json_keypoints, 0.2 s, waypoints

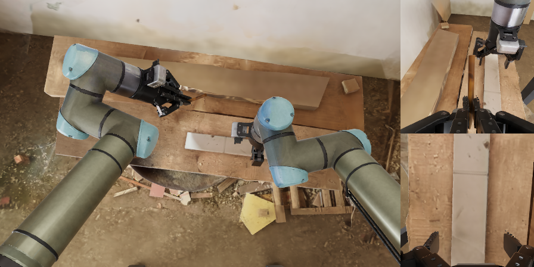R 549 -145 43, 1 -1 -100, 100 -10 1, 87. L 640 71 197, 0 -71 -71, -100 0 1, 7. Camera 336 25 973, 26 0 -97, 0 -100 0
{"right": {"points": [548.8, -144.0, 163.0, 496.1, -140.0, 42.7, 602.8, -150.4, 43.3]}, "left": {"points": [640.4, 155.5, 282.2, 626.3, 70.7, 197.4, 653.7, 70.7, 197.2]}}

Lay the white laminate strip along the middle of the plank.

{"right": {"points": [546.9, -135.7, 155.0, 494.1, -131.5, 34.7, 600.7, -142.9, 35.3]}, "left": {"points": [640.6, 155.9, 282.0, 630.2, 70.9, 197.4, 650.6, 70.9, 197.3]}}
